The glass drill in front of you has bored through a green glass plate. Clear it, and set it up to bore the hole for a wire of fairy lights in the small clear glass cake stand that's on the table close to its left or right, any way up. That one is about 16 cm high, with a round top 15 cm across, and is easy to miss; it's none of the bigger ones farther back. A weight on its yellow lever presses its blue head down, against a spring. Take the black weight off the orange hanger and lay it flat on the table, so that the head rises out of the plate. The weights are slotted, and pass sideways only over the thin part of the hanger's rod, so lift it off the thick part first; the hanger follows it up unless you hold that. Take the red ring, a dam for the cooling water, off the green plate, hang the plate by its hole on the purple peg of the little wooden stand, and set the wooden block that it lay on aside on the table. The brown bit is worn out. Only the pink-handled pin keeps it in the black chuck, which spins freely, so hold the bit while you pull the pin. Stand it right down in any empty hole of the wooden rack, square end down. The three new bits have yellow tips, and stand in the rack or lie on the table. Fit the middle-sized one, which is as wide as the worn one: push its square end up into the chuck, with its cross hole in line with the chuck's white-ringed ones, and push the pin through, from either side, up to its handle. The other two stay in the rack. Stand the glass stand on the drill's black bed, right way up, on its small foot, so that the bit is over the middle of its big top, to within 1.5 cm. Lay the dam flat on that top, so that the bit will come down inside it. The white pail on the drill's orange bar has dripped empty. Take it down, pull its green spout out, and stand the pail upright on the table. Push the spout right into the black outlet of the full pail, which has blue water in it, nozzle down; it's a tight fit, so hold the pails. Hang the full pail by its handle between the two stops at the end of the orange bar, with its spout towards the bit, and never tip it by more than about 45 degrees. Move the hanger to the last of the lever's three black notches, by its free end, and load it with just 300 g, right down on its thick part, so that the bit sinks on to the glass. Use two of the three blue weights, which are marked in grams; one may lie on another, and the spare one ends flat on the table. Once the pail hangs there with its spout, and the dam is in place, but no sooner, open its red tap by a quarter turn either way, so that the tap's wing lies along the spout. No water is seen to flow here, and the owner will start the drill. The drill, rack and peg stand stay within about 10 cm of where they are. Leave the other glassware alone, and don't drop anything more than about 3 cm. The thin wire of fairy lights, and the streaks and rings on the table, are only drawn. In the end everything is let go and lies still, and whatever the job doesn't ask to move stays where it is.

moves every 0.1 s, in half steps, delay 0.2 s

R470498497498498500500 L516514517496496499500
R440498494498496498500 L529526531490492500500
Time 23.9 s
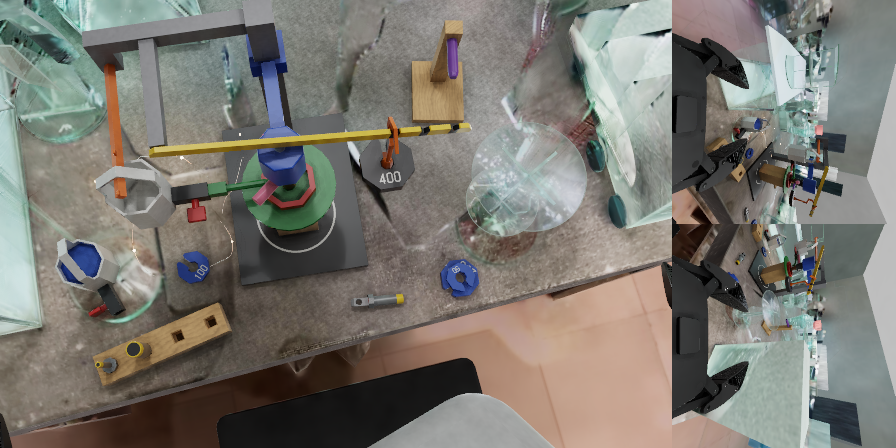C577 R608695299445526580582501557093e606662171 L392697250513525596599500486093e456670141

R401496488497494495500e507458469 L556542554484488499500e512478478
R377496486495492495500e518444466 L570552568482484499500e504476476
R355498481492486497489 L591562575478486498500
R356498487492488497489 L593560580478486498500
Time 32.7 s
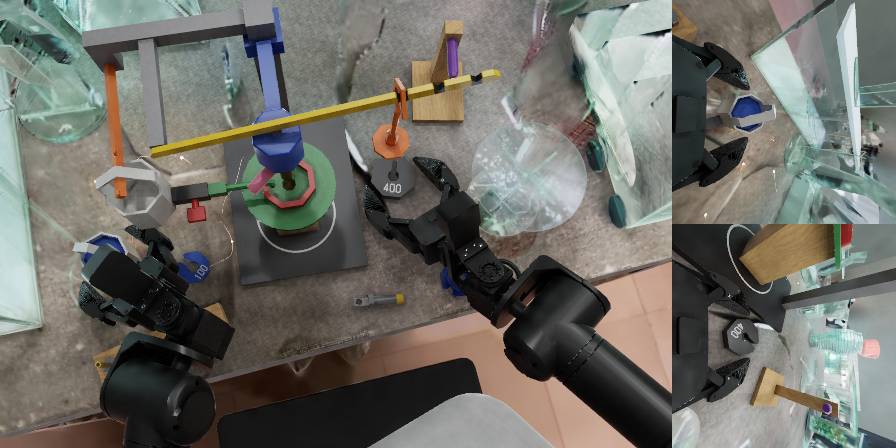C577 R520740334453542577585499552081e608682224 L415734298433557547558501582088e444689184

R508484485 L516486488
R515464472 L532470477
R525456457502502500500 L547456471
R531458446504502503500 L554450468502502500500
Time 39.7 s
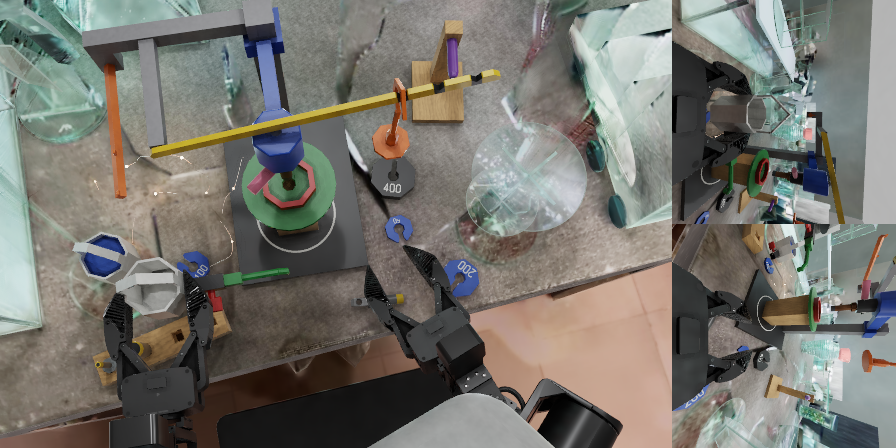C577 R517725296451536579584495554053e616673198 L446695286484514598599501516064e419661149

R444424461496446489481
R440428472496446489485
R434432483496446489494
R425438502498446489500e456538623
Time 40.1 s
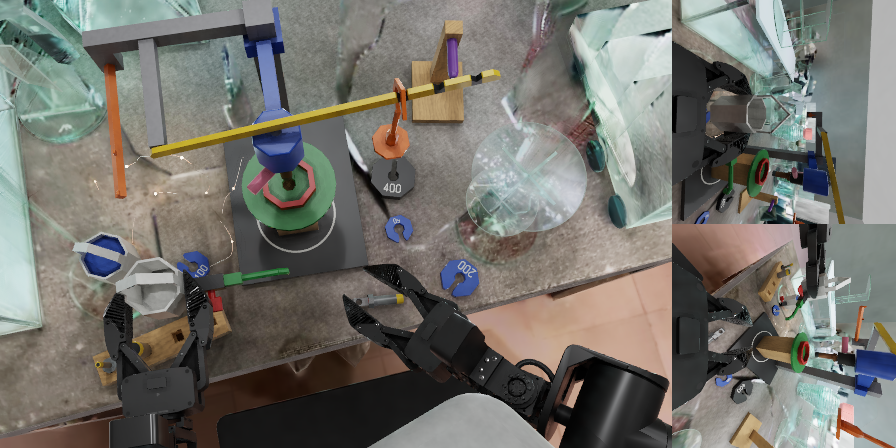C577 R507714286431546556560494580040e627667210 L446695286484514598599501516064e419661149

R417444513498446489500
R411448522497448491500
R412452528497450491500
R425462524497460491500
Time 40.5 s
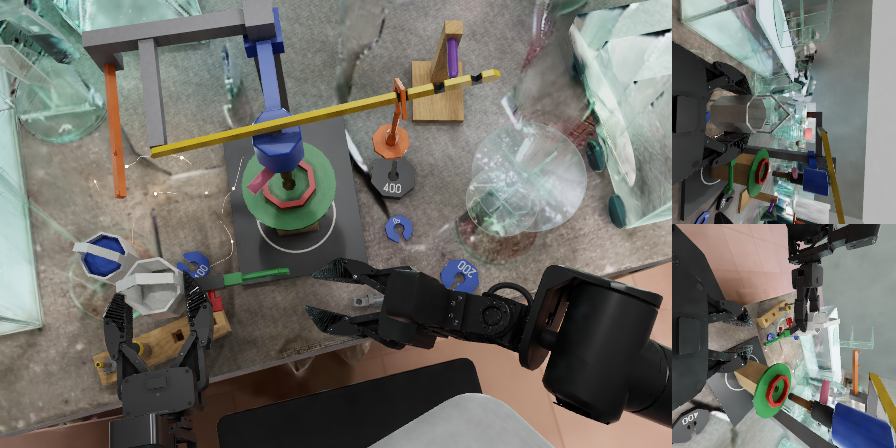C577 R490704281419557516517497598035e617673237 L446695286484514598599501516064e419661149

R438468520499466494500
R457478515501476496500 L506498499
R473488514501486496500
R485494506500494498500
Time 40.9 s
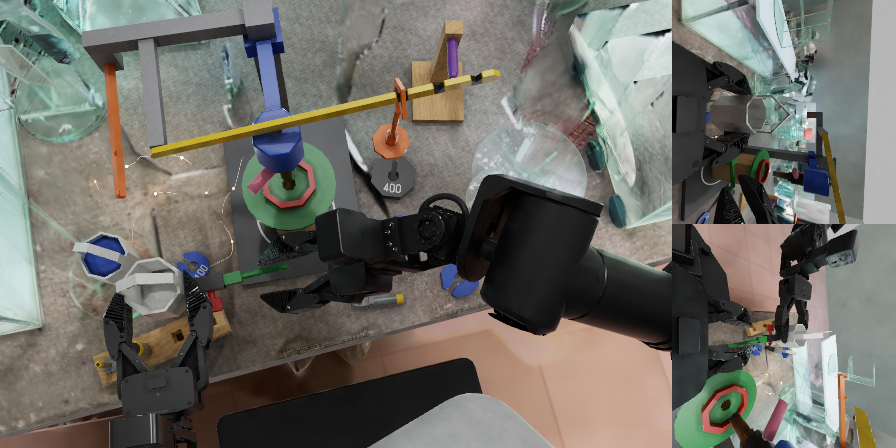C577 R477698284421561491489500599035e603671262 L446695286484514598599501516064e419661149

R493498503
hold
hold
hold
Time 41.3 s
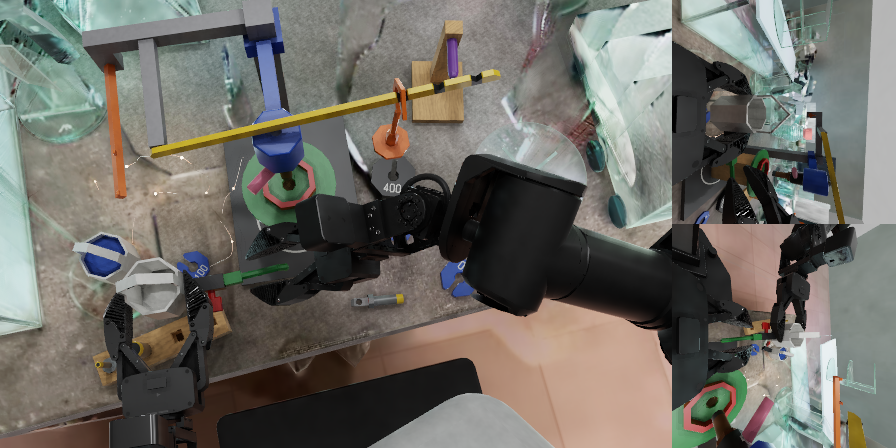C577 R475697285423562488485500599035e599669266 L446695286484514598599501516064e419661149

R484512497
R468524495502498502500
R467524493
R475522494500498500500
R484510497502498500465
R494502499502498500465
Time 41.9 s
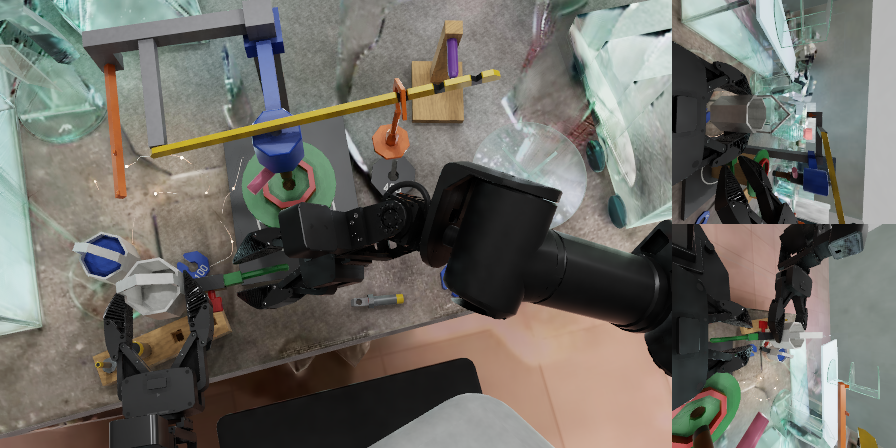C577 R469701284422562488484499599035e596670266 L446695286484514598599501516064e419661149

R500498502500500500475
R500498502500500500487
R500498502500500500487
R500498502500500500487
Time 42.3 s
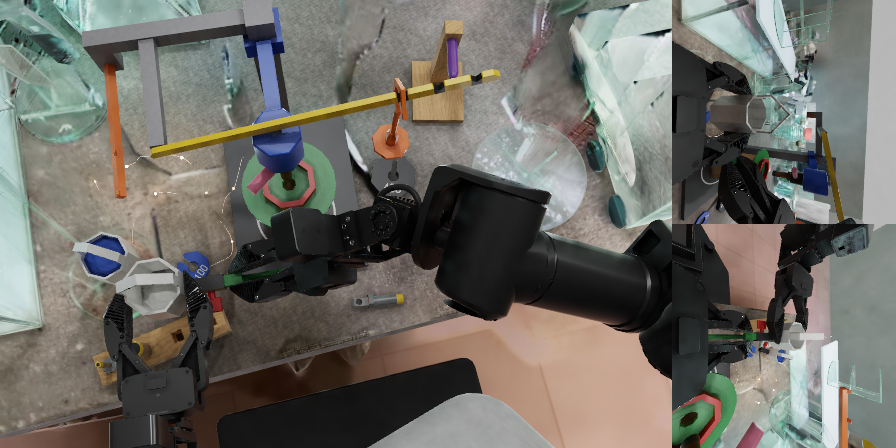C577 R468702284422562488483498599013e595671266 L446695286484514598599501516064e419661149

R514500504
R525500506
R537500508
R539502508
R545500507 L474498488
